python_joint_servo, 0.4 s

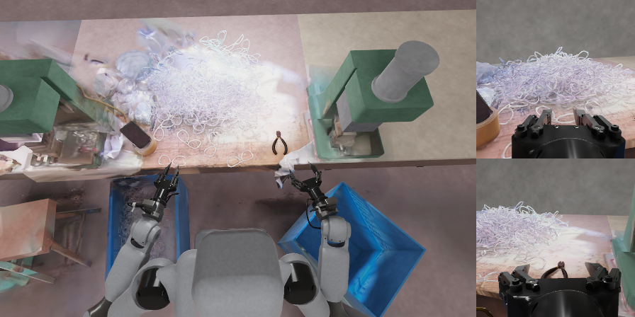R joints -98 65 71 136 38 -34 -27, 415 -310 144, 92 29 -25, 29 -96 -2, 88. L joints 98 -46 -47 -142 -49 24 -12, 438 228 134, 94 -24 -24, -25 -97 0, 33. Camera 79 -38 1154, 35 -1 -94, -3 -100 0
right.servo_j([-1.711, 1.127, 1.246, 2.369, 0.655, -0.597, -0.464])
right.gripper.move(0.088)
left.servo_j([1.711, -0.810, -0.812, -2.487, -0.853, 0.426, -0.201])
left.gripper.move(0.033)

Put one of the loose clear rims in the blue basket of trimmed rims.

left.servo_j([1.419, -0.763, -0.451, -2.509, -0.878, 0.550, -0.437])
left.gripper.move(0.032)
